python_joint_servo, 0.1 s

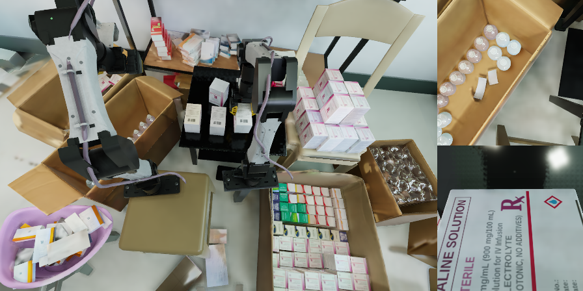R joints 0 106 78 -85 -3 4, 244 -175 97, -39 7 -92, -9 -100 -4, 53. L joints 12 77 99 -84 7 10, 278 223 315, 47 -2 -88, 0 -100 2, 94. Camera -202 -8 790, 41 -8 -91, -9 -99 4
right.servo_j([-0.005, 1.855, 1.367, -1.491, -0.058, 0.064])
right.gripper.move(0.053)
left.servo_j([0.209, 1.353, 1.725, -1.467, 0.126, 0.182])
left.gripper.move(0.094)

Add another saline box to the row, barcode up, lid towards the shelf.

right.servo_j([-0.013, 1.909, 1.399, -1.509, -0.065, 0.139])
right.gripper.move(0.014)
